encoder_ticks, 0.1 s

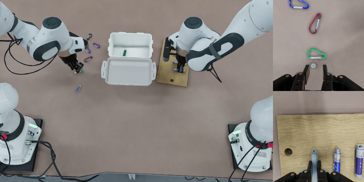R joints 0 21 38 -141 -24 154 -23, 349 -221 31, -3 0 -100, 99 -16 -3, 12. L joints 22 10 -51 -157 18 162 -15, 324 315 43, -2 -4 -100, -51 -86 4, 32. Camera -271 -11 1123, 41 1 -91, 3 -100 1
2045,2287,2478,445,1771,3803,1783,12,2299,2159,1471,258,2256,3895,1877,32

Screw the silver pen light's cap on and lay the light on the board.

2058,2283,2461,442,1753,3818,1809,0,2238,2162,1539,261,2347,3899,1782,32
